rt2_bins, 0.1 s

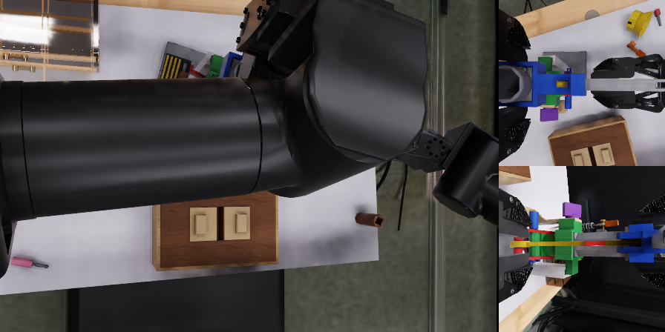R 404 -53 194, 25 94 -25, 97 -25 3, 20. L 421 38 327, 5 -3 -100, -96 26 -5, 50. Camera 292 202 876, 4 -30 -95, -1 -95 30

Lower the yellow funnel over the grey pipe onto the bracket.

0 127 126 129 128 128 128 191 128 128 128 128 128 128 231
